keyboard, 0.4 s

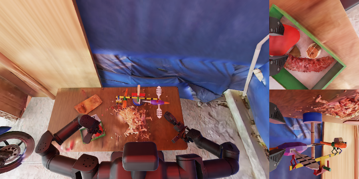R 249 1151 340, -66 -1 75, 2 -100 0, 61. L -344 1237 221, -7 99 9, -89 -11 44, 43. Camera 1268, -1 90 44, 100 1 0

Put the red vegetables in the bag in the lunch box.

L> d1 f4 x43
